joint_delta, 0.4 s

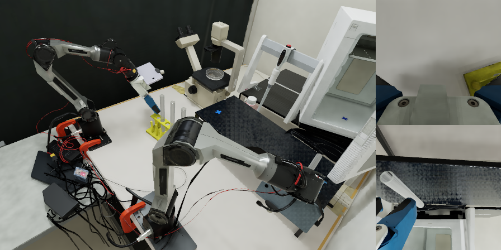R joints -57 91 -74 48 65 -120, 387 -503 192, 72 7 -69, -9 100 2, 41. L joints -15 68 -42 3 41 132, 287 209 70, 50 -18 -85, -21 -97 8, 142. Camera -196 -567 761, 51 54 -67, 77 -63 7

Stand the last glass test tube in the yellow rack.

R517525508493480468501 L498501506506508501500
